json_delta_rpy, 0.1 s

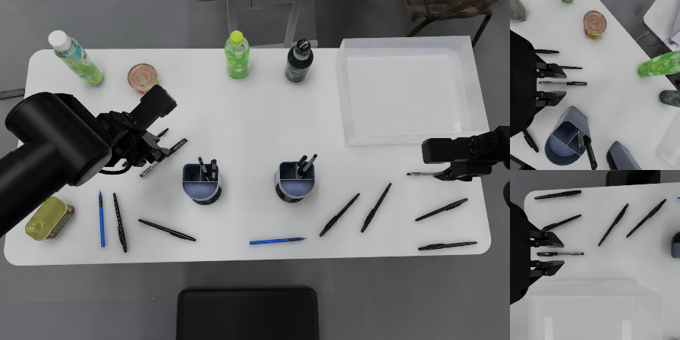R 467 -464 84, 2 4 -100, 100 -2 2, 28. L 529 199 97, 19 -22 -96, -76 -65 0, 29. Camera 302 6 847, 22 -4 -98, -4 -100 3

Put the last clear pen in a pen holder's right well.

{"right": {"position": {"x": -0.3, "y": -3.3, "z": -1.1}, "rotation": {"roll": -0.8, "pitch": 0.2, "yaw": 0.2}, "grip": 0.28}, "left": {"position": {"x": 0.5, "y": 0.6, "z": -2.6}, "rotation": {"roll": 0.4, "pitch": 0.3, "yaw": 0.1}, "grip": 0.28}}
